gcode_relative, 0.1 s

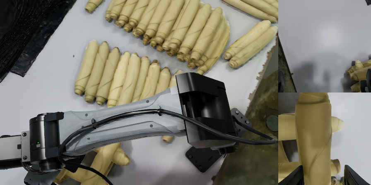R 234 86 108, 17 4 -99, 93 33 17, 50. L 276 277 296, 45 0 -89, 3 -100 2, 98. Camera 61 9 796, 22 -20 -95, -66 -75 0

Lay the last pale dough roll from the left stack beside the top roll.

T1 G91 G1 X1.9 Y-10.6 Z6.2 A0.0 B0.0 C0.0 S50.0
